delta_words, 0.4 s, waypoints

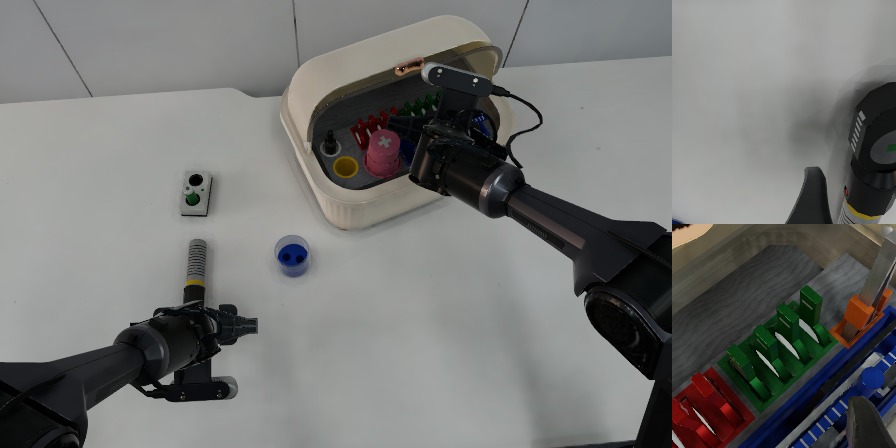R 166 704 498, 22 70 68, 95 1 -32, 23. L -201 829 238, -16 94 32, -99 -14 -8, 59. Camera 896, 0 90 44, 100 0 0

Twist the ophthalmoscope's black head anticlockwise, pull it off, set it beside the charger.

R right 0 open 1 L left 13 down 2 tipnear 2 cw 3 tipleft 4 open 1
